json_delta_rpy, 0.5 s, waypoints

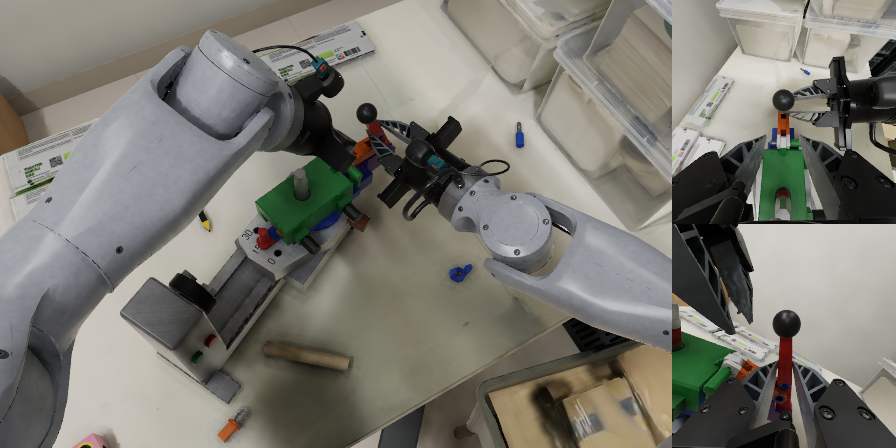R 514 -249 165, 96 20 -17, 25 -90 36, 16. L 503 -182 195, 15 -57 -80, -97 -25 0, 40. Camera 117 23 809, 41 -21 -89, -47 -89 0

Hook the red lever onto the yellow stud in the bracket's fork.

{"right": {"position": {"x": -1.2, "y": 3.5, "z": -1.6}, "rotation": {"roll": -2.8, "pitch": -0.6, "yaw": 0.0}, "grip": 0.36}, "left": {"position": {"x": -0.1, "y": -0.1, "z": 0.0}, "grip": 0.48}}
